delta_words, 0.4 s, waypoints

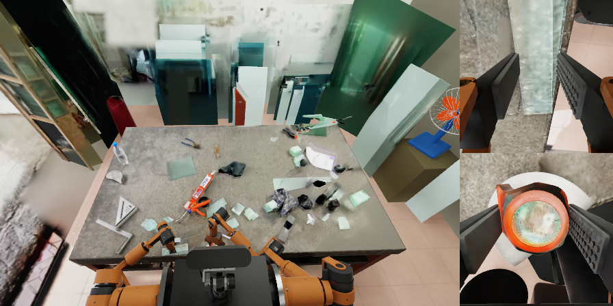R -85 1350 450, -1 100 -1, 94 0 -35, 55. L -333 1362 444, 0 100 0, 15 0 -99, 35. Camera 1408, 0 74 67, 100 0 0

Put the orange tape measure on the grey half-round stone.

R left 15 near 4 cw 4 tipright 1 close 10 L right 0 tipaway 0 open 1
